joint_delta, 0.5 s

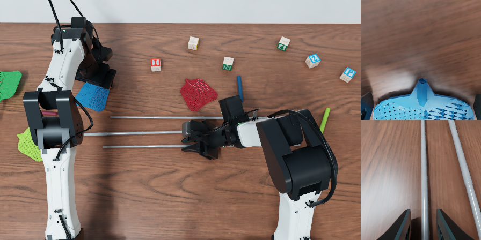R joints 18 119 52 0 -54 -62, 311 -14 13, -1 84 -55, 100 1 0, 25. L joints 1 153 137 -69 2 21, 526 271 14, 8 -2 -100, -31 -95 -1, 90. Camera 3 -16 893, 41 2 -91, 1 -100 -2

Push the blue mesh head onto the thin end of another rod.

R500500500500500500499 L502489484500498498501
